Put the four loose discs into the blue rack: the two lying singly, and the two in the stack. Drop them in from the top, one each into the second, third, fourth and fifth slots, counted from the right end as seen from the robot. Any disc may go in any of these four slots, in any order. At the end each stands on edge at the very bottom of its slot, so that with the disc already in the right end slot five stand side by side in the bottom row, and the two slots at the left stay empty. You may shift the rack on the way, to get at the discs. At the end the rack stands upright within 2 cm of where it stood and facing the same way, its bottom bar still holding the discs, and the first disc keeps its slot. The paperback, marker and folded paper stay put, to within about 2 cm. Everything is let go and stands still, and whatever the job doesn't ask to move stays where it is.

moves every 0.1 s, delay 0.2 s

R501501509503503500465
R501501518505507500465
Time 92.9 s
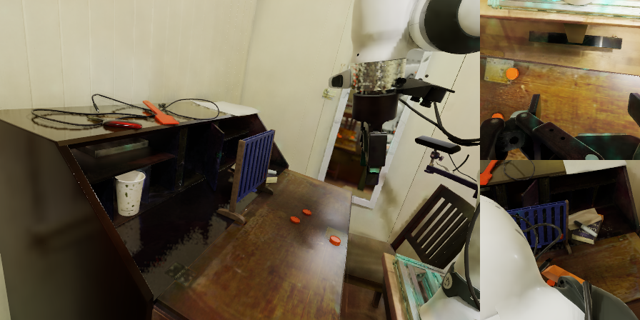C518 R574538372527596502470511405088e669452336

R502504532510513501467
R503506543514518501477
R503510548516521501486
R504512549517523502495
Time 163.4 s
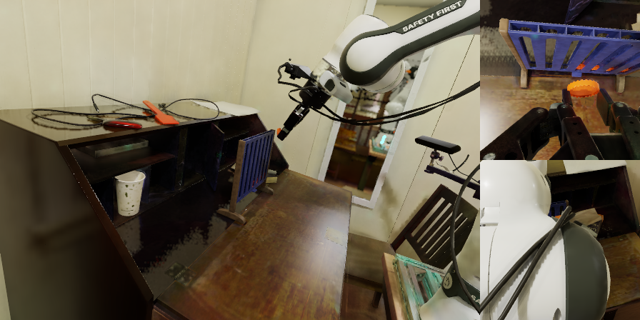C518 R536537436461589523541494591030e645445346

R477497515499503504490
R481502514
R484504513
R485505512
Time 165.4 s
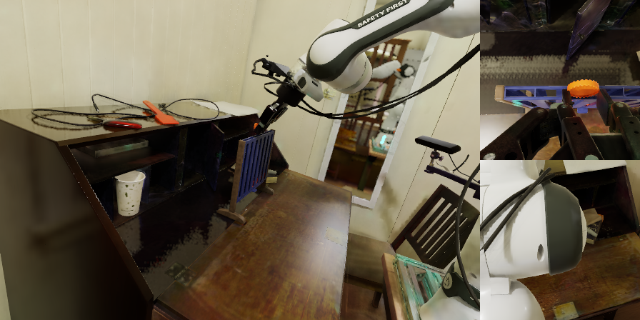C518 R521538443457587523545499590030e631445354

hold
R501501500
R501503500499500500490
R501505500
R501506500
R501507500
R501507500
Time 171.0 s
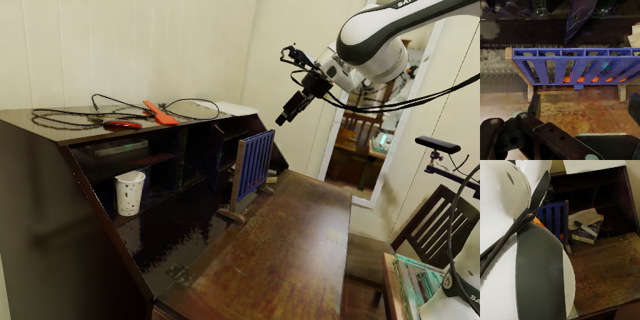C518 R537529436456587523545499589088e643446336

R516498490
R513498491
R512498492
R512499493
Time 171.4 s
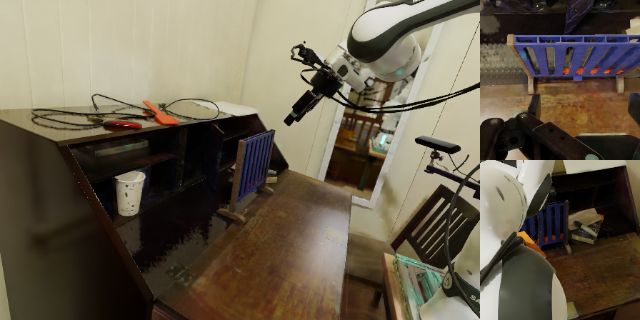C518 R542528433456587524545499589088e646447331

R512499494
R511499495
R508500496
R506500497
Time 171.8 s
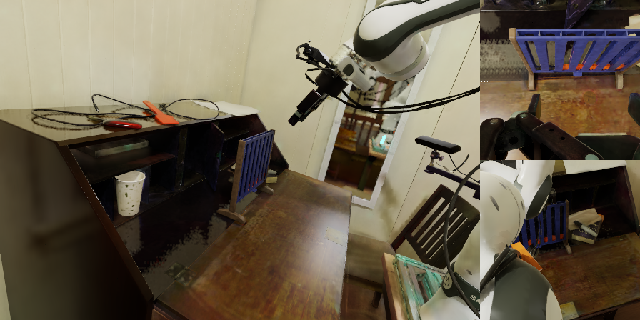C518 R544527432456587524545498589088e647448328

R504501498
R504501499
R503501499
R503501499
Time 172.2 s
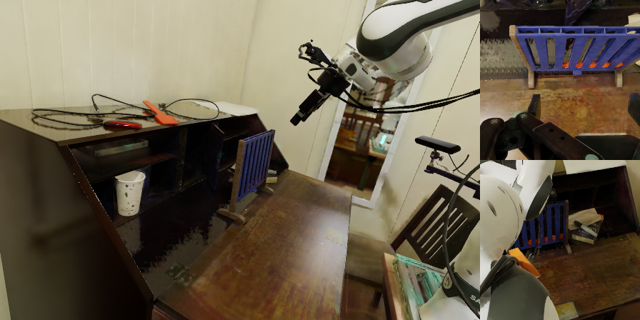C518 R545527432456587524545498589088e648448327

R503501499
hold
hold
hold
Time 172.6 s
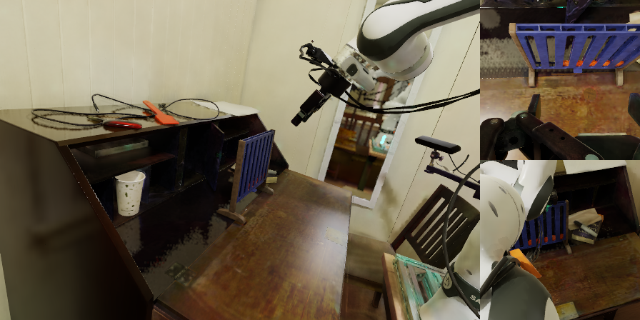C518 R545527432457587523545499589088e648448327

hold
hold
hold
hold
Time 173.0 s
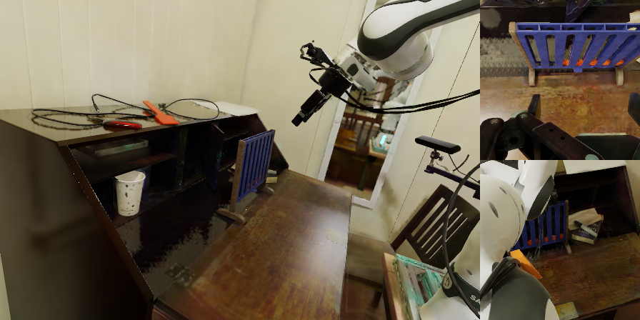C518 R546527431457587523545499589088e648448327

hold
hold
hold
hold
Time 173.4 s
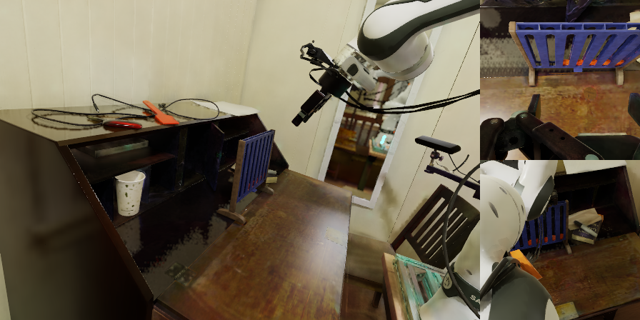C518 R546527431457587523545499589088e648448327

hold
hold
hold
hold
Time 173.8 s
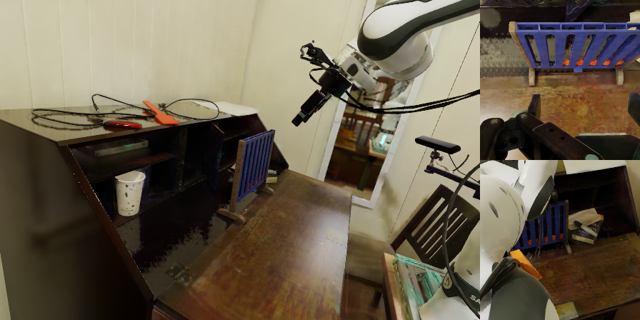C518 R546527431457587523545499589088e648448327

done
